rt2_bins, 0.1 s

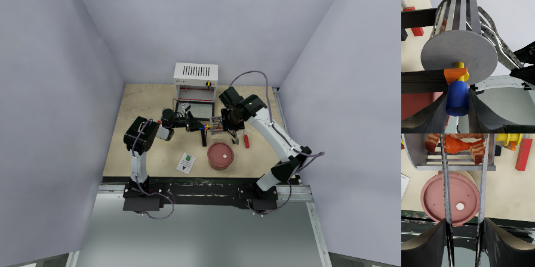R 250 -131 263, 36 5 -93, 12 -99 -1, 42. L 322 1 158, 11 -99 0, -14 -1 99, 23. Camera -156 20 979, 47 -1 -88, 1 -100 2

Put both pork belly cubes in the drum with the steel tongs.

0 128 128 130 129 125 128 134 128 128 128 128 128 128 255
